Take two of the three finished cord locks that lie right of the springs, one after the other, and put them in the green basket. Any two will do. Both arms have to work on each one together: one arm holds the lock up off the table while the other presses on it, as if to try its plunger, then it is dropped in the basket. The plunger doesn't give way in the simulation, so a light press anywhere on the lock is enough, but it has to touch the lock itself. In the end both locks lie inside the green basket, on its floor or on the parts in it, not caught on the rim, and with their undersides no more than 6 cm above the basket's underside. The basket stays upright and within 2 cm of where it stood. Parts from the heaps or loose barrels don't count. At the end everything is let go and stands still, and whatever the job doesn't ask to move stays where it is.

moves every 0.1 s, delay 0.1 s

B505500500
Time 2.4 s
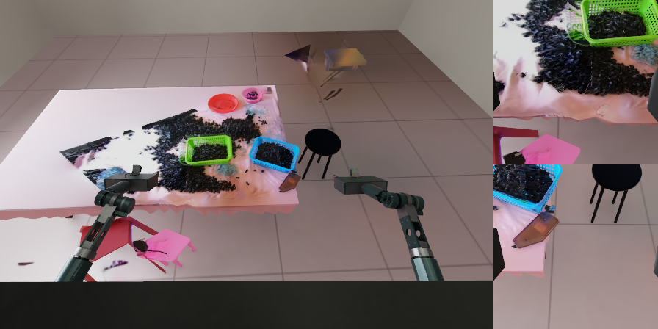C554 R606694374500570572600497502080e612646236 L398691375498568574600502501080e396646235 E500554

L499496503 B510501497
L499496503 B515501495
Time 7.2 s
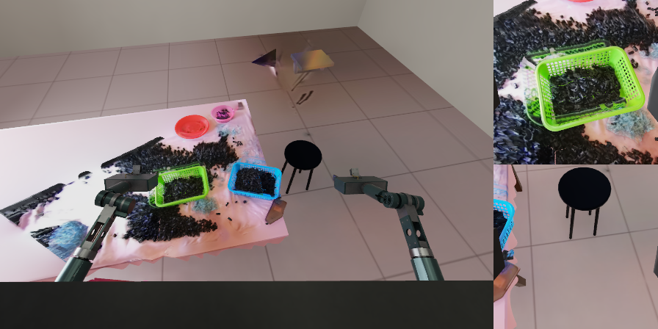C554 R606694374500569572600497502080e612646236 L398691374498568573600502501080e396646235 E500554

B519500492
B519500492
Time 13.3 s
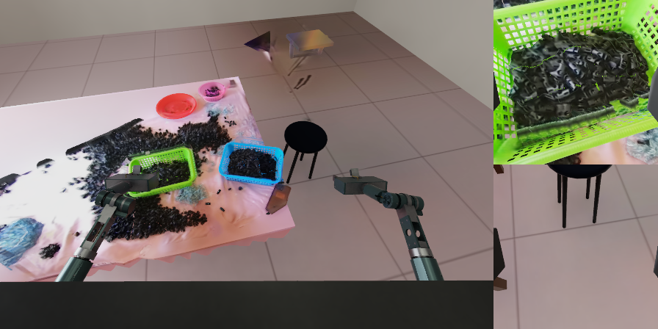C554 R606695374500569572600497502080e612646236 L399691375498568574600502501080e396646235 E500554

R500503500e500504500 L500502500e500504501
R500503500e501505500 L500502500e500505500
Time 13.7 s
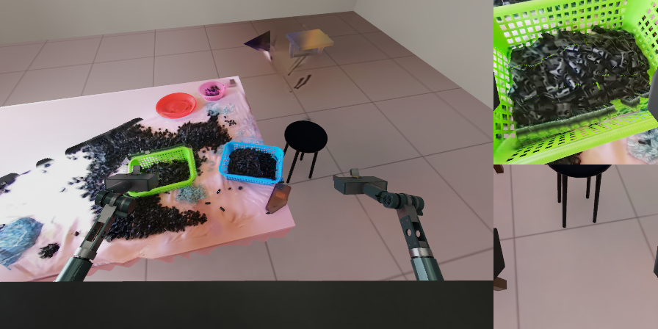C554 R606694374500569572600497502080e612646236 L398691375498568574600502501080e396646235 E500554

Re500501500 Le500501500
Re500501500 Le500501500
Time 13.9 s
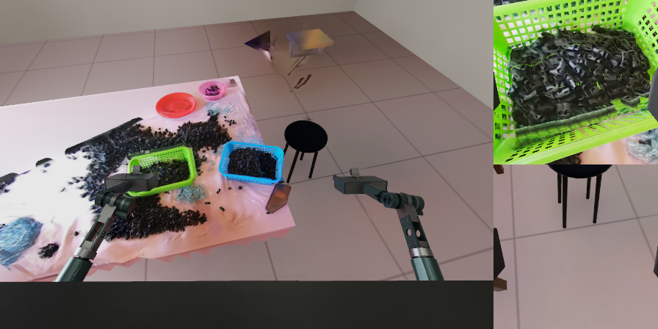C554 R606694374500569572600497502080e612646236 L398691375498568574600502501080e396646235 E500554

Re500501500 Le500501500
Re500501500 Le500501500
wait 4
R490499497500496500460 L508502497498507503464
R480498494500492501460 L517503495497513506464
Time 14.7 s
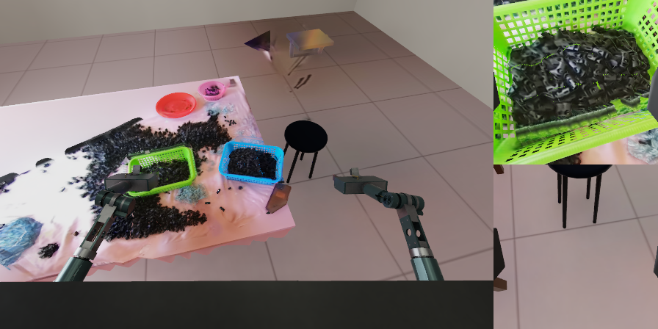C554 R605694374499569572600498503069e612646236 L399691374499568573600503499069e395646235 E500554

R470498490501488501460 L525503493496520509486
R462497487501485500460 L532505491494525511500
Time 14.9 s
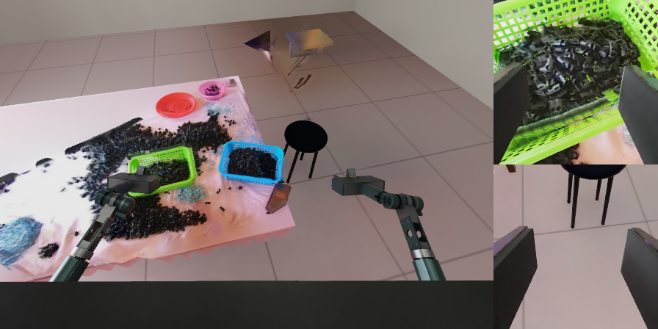C554 R599693373493569572599499511036e615646235 L404692373504570571599508487047e390646236 E500554

R459497486501484500474 L533504491494526512500
R460496487501484501493 L533503491494527512500
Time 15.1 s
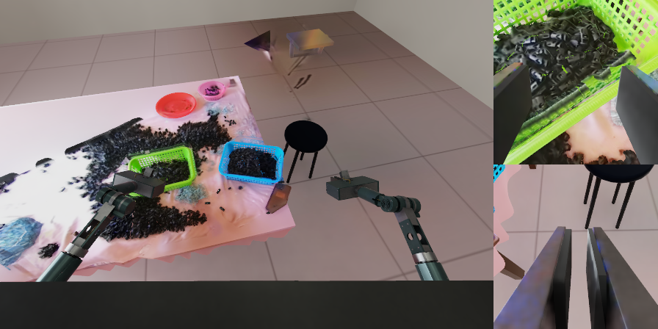C554 R590692370484568571597499523004e619645233 L411693371512574566593515467045e381644239 E500554

R460497486500484501500 L533503491494527512500
R460497486501484500500 L533503492495526512500
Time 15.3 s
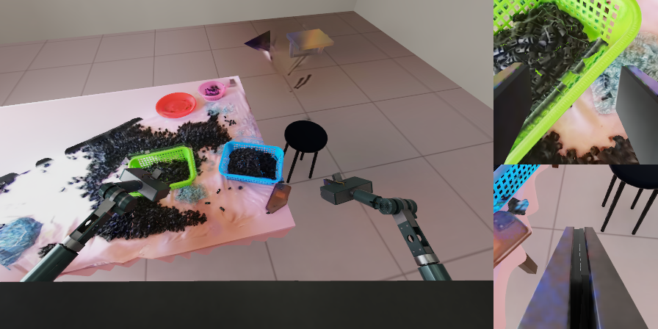C554 R581692366475568569594500535000e623644233 L419694368518579559583520447045e375641245 E500554

R459496486501484501500 L532503492495526511500
R460496486501484501500 L532504491494526511500
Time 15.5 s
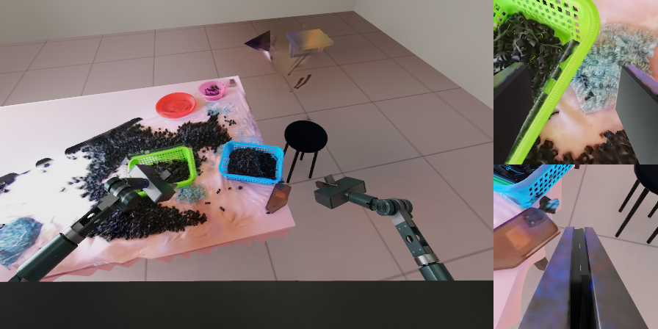C554 R572691363466567566589500546000e626643234 L427695366522583551568524431045e371638253 E500554

R459495487501484501500 L533503492494526512500
R459496487501484501500 L534503493494527512500
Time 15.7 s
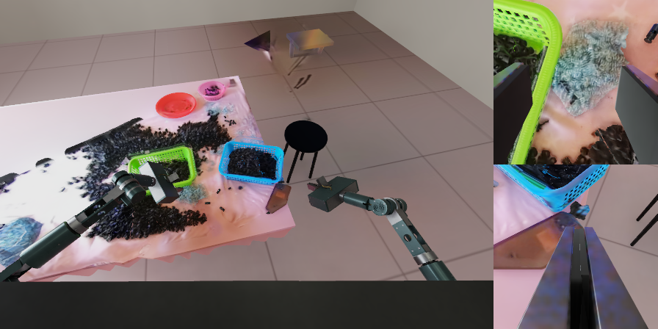C554 R563689360457566562582500557000e629642236 L434696364524587542550526417045e369635261 E500554

R460496488501484500500 L534503493495527511500
R460496487501484500500 L533502493495526511500
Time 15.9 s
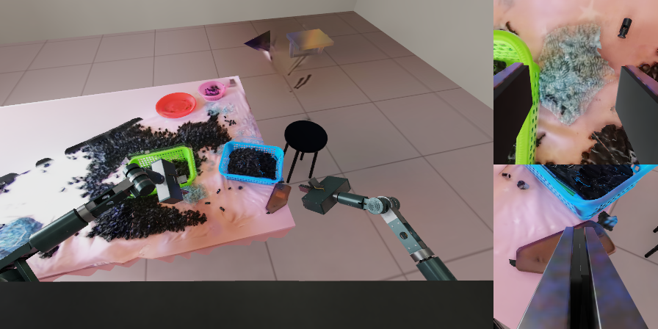C554 R554688357449565556575500567000e630641239 L441697361524591532529525408045e370632270 E500554

R460495487501484501500 L534502492494526512500
R459496487501484501500 L535502492494526511500
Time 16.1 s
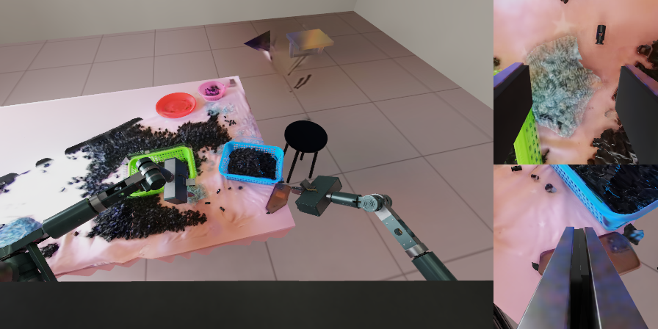C554 R545688354443565550566500575000e630641243 L448698359521595523508522403045e375629278 E500554

R459496487501484501500 L535502493495526511500
R459495487501484501500 L534502493495526511500e547495525
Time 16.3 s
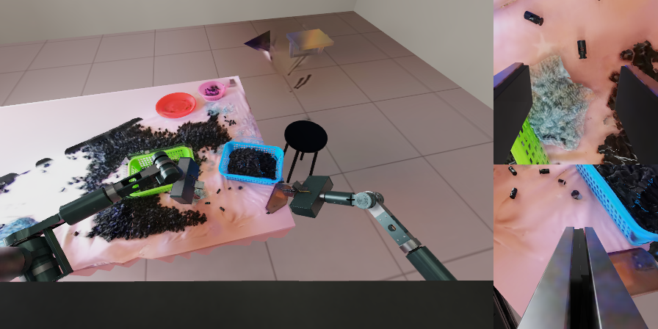C554 R536687350436564543556500583000e629640247 L455699357517598514486517402045e382627286 E500554

R459495488501485501500 L535504492494526511500e554497519
R458495487501485501500 L538506490493526511500
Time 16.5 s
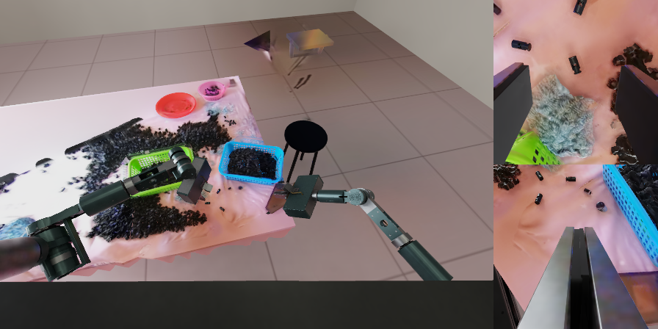C554 R528686347431564535545500589000e626640251 L462700355510599507464510407045e391625292 E500554

R465495489501486501500 L528514494496519508500
R471496491500489501500 L518521497498512505500e538502498
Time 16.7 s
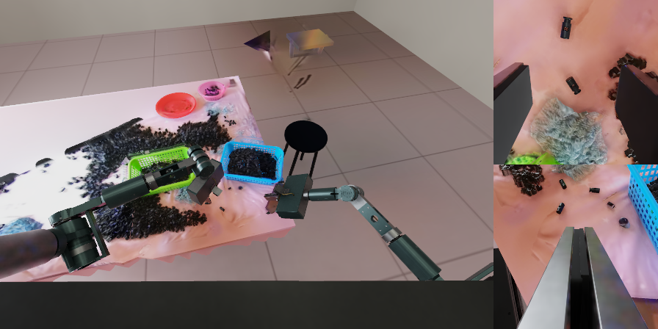C554 R519685344427563527534500594000e623640256 L469702353504600501448503415045e402623295 E500554

R480497495500493501500 L508522497498506503500e527509490
R487498497501495501500 L505520497
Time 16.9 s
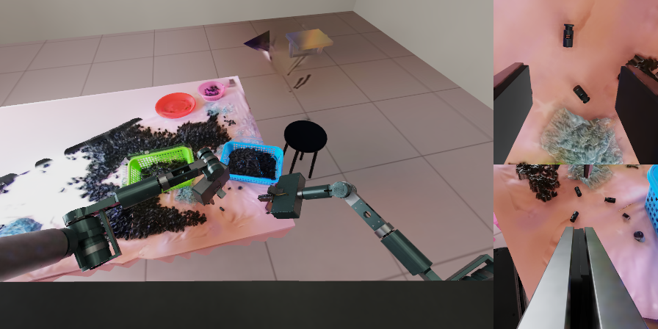C554 R513684343425562522528500596000e620640259 L472706353500600500441500419045e409623295 E500554

R494500498 L501511499
L499503499
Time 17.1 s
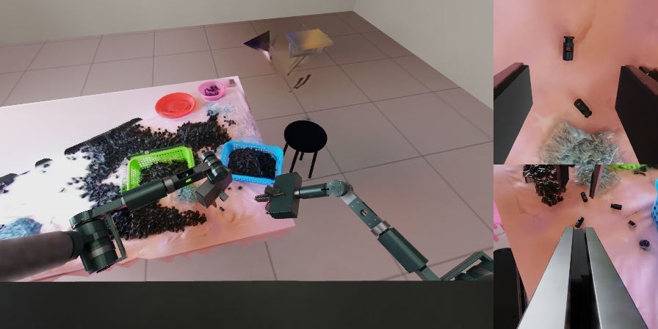C554 R512684342424562520525499597000e619640260 L472710352499600499441499419045e411624294 E500554

hold
hold
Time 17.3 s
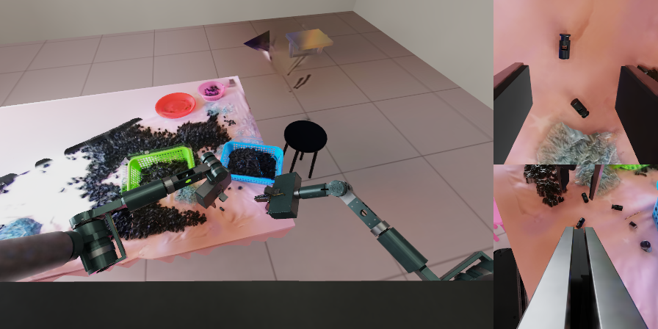C554 R511684342424562520525499597000e619640260 L472711352499600499441499419045e411624294 E500554

L501511503500502500489
L502522506500504500489
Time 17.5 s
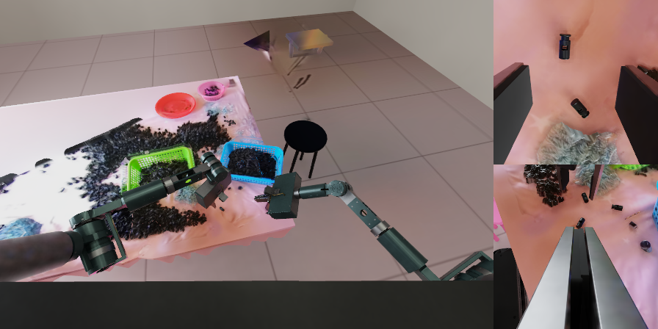C554 R511684342424562520525499597000e619640260 L472711352499600499441499420041e412624294 E500554

L502532505500503500500
L502540505500502500500e527497498
